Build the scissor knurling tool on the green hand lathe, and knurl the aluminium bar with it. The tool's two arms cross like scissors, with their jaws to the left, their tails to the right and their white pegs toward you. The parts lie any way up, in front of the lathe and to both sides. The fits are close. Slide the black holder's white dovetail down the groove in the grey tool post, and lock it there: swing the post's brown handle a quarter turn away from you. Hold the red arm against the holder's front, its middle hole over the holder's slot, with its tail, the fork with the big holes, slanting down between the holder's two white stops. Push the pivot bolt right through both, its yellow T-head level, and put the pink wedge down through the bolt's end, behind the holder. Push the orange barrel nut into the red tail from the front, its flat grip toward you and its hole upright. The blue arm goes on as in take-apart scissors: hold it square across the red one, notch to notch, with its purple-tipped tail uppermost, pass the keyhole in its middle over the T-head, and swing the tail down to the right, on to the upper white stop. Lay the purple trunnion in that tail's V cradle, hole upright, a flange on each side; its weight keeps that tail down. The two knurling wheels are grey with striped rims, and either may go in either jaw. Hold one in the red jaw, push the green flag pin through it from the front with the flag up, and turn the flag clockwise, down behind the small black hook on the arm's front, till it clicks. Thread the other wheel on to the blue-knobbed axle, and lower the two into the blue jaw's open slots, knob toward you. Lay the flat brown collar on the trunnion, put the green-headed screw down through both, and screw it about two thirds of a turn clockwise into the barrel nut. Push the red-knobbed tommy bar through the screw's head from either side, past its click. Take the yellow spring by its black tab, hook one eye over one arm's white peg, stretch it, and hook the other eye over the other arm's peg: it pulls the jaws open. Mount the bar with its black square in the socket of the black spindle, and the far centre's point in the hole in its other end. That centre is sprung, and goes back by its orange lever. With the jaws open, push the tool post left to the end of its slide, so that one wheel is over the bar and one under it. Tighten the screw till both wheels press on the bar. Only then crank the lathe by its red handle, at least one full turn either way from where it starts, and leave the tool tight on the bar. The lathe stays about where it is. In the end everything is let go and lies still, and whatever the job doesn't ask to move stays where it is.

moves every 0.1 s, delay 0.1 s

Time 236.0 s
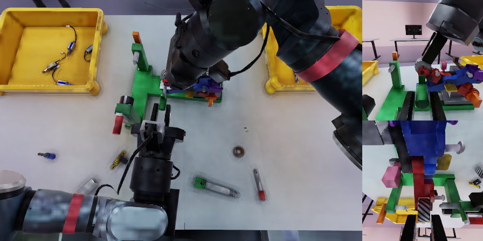C573 R495610311453588508488502401017e574564266 L493615295513498599599501487016e429584237

R500503500
R500503500
R499503500
R499503500
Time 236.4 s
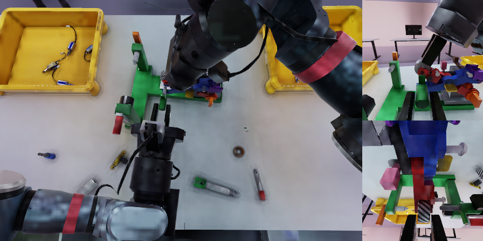C573 R495610311453588508488502401017e574564266 L493615295513498599599501487016e429584237

R500503500
R500503501
R500503501
R500502500
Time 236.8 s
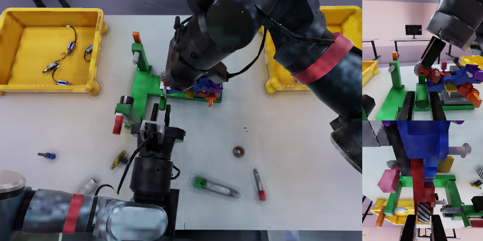C573 R495611312453588508488502401017e573564265 L493615295513498599599501487016e429584237

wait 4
L500500501
L500500502
L500501503
L500501503
L500501503
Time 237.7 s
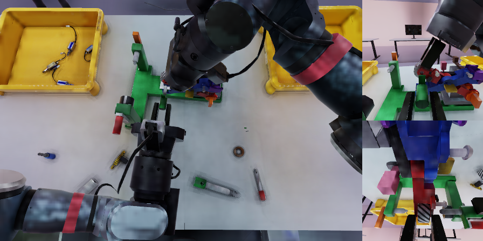C573 R495612312453588508488502401017e573564265 L493615296513498599599501487016e429584237

L501501503e500502494
L501501503e499502493
L500502502
L500501502499500500490
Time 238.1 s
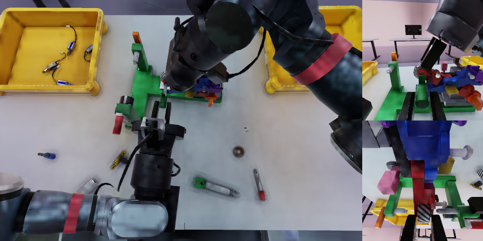C573 R495612312453588508488502401017e573564265 L493615297513498599599501487016e429585236

L501501502
L500500503
L500499503
L500500503
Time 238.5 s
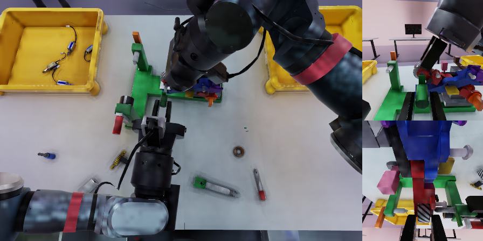C573 R495612312453588508488502401017e573564265 L493616298513499599599500487016e429585236

L501500503
L500500503
L500500503
L500500503
